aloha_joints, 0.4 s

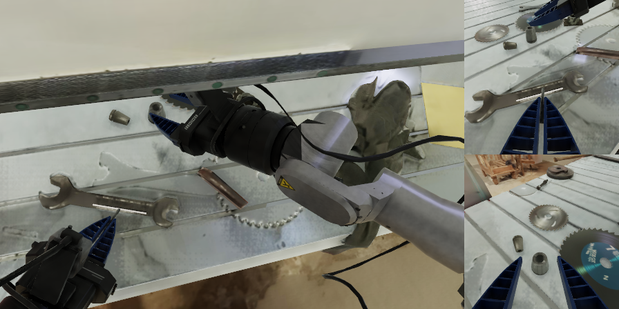R joints -16 -38 41 -98 143 -18 84, 425 -34 64, 62 62 -47, 71 -71 0, 49. L joints 29 34 -36 -117 -29 7 58, 237 79 41, 73 -50 -47, -57 -82 0, 5. Camera 120 -1 603, 34 -23 -91, -19 -97 17
[0.515, 0.600, -0.631, -2.048, -0.512, 0.124, 1.004, 0.05, -0.284, -0.656, 0.721, -1.711, 2.502, -0.312, 1.471, 0.48]

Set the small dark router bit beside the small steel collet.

[0.455, 0.591, -0.625, -2.041, -0.482, 0.184, 0.987, 0.00, -0.284, -0.656, 0.721, -1.711, 2.502, -0.312, 1.471, 0.49]
